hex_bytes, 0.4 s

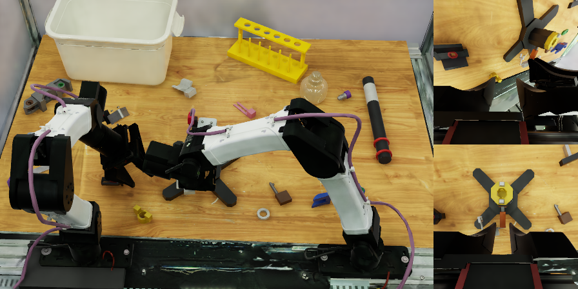R -39 1128 845, 8 71 70, 99 -1 -10, 29. L -179 1105 842, 53 83 15, 83 -55 11, 51. Camera 1199, 0 77 64, 100 0 0

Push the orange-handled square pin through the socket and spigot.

800800800800800800AB88008008008008008006D0
